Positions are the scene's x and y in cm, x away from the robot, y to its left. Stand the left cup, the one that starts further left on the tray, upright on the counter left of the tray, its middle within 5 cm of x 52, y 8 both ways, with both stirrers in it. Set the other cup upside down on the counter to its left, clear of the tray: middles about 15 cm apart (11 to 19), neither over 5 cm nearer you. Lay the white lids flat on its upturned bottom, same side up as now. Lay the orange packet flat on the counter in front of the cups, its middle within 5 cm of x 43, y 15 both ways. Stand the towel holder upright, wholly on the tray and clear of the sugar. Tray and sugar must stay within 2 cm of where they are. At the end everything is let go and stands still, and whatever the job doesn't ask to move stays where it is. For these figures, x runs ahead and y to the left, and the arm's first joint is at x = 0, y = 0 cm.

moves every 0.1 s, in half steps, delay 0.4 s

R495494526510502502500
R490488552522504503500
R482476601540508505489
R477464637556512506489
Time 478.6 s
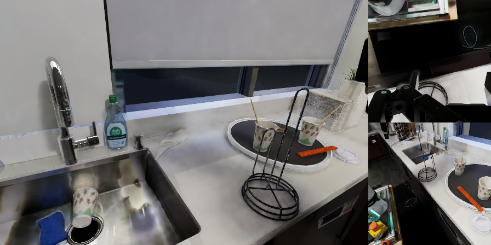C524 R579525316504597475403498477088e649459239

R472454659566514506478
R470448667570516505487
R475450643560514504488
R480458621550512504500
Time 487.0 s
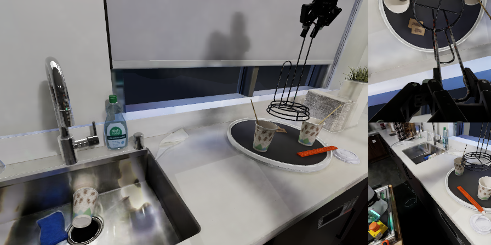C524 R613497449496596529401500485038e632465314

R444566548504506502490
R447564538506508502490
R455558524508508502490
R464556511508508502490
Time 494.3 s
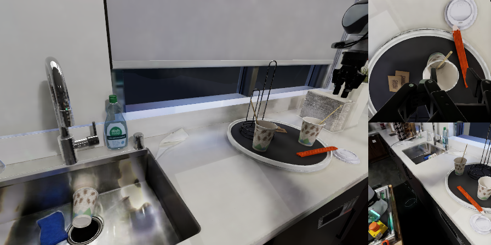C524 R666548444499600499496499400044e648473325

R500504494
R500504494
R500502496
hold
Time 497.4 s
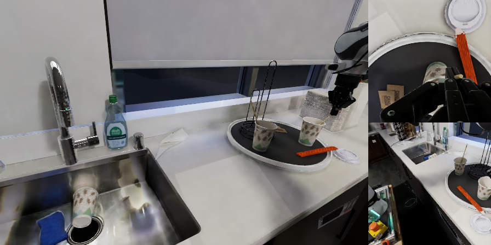C524 R666569441500600500493500400004e648474326

R500484494
R498488492
R498490492
R498490492
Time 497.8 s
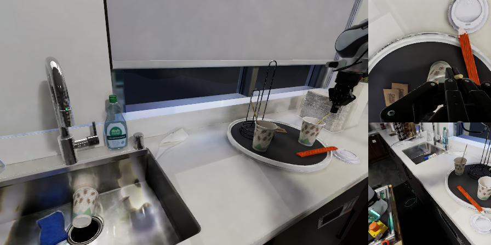C524 R667566443500600502492502400004e648474326

R500490494
R500492496
R500496498
hold
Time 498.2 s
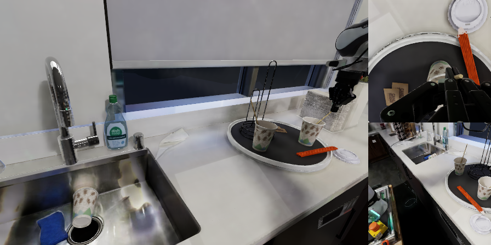C524 R667565443500600501492501400004e648474326

hold
hold
R502486500
R504472500
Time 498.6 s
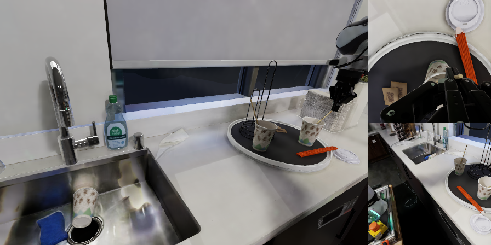C524 R666564442500600500492500400004e648474326

R510434500
R516402499
R520376499
R522366499
R508376498502498498496
R492390498500498496496
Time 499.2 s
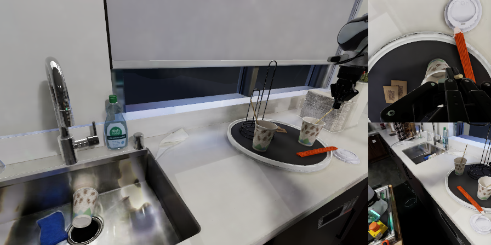C524 R667560442500600499492499400004e648473325

R448426492500502492496
R407454487497504486496
R367480481497508482496
R345494472497508480496
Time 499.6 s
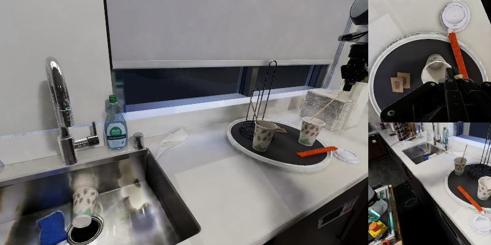C524 R669537441500600500491500400004e647471323

R339502464497510478496
R344504456495510478496
R348504454497510478496
R352504455497510478496
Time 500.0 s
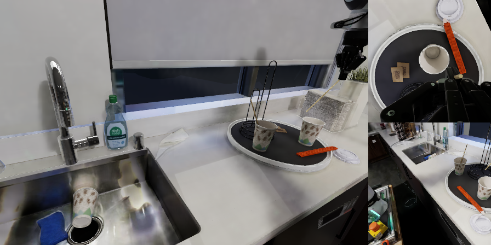C524 R652530440507600498488499401004e642469321

R352504457497512478496
R350504459497512478496
R369500471499510482496
R383498484499508484496
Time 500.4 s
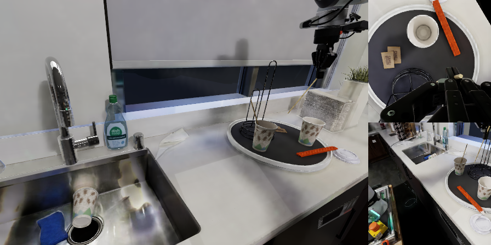C524 R627530434517598495482499402004e633467319

R430502501500506490496
R464506511500502494496
R491508518
R499508518
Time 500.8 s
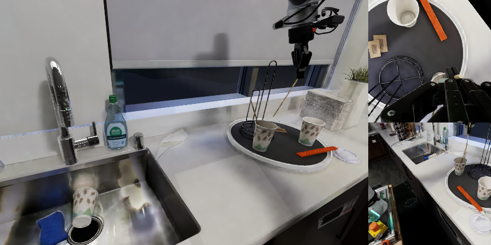C524 R605529426527596493477499403004e626468318

R499506516
R497506514
R496506512
R496506508
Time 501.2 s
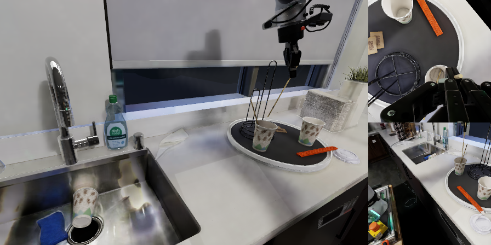C524 R601529426529595492475499403004e623470320

R496502504
hold
hold
R498498498
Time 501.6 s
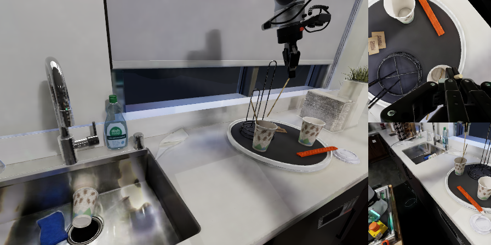C524 R601529428529595492475500403004e622471321

hold
hold
hold
hold
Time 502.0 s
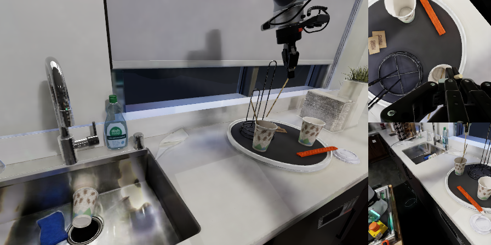C524 R600529428529595492475500403004e622471322

R500524496
R500550494
R500584494
R500608496
R502622496
R506624496
R508612494504504502496
R508598494504506502496
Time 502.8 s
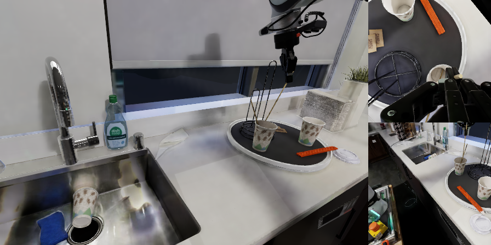C524 R599537428530595491477498403004e622472322

R508572494506506502496
R508554494506506502496
R508534496506504502496
R508522496506504502496
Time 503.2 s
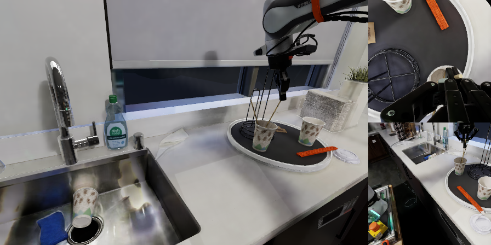C524 R599555428530595491478497403004e622472323

R508514496506504500514
R508510496504506500507
R506506496504506502517
R504504496504506502507
